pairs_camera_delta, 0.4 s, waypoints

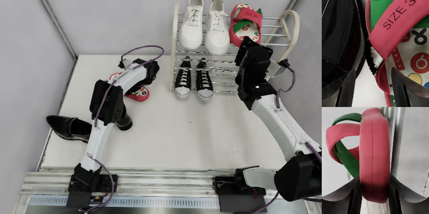R 318 -239 695, 44 -74 50, 2 57 82, 28. L -182 -91 979, -72 3 70, 59 -51 63, 42. Camera 861, -1 -51 -86

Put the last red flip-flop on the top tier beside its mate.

R: position x=-7 y=+5 z=+3 rotation rx=+0.6 ry=+0.5 rz=+0.4 grip=-28 | L: position x=-5 y=+7 z=+14 rotation rx=-0.5 ry=+0.3 rz=+0.5 grip=-1
